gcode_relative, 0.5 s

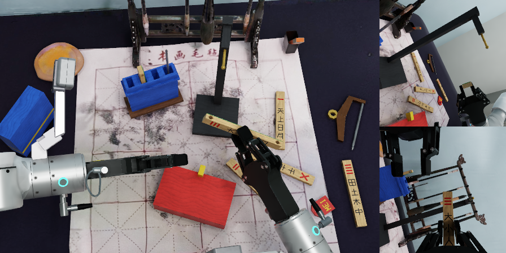R 420 -45 191, 89 42 18, -7 -27 96, 17. L 399 62 164, 16 -95 -26, -34 -30 89, 39. Camera 164 52 808, 41 -3 -91, -6 -100 0

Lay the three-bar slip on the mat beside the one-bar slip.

T1 G91 G1 X30.8 Y-32.0 Z-29.5 A12.4 B13.3 C-7.3 S0.0
T2 G91 G1 X12.2 Y-16.2 Z-63.4 A16.3 B-2.2 C-12.4 S40.2
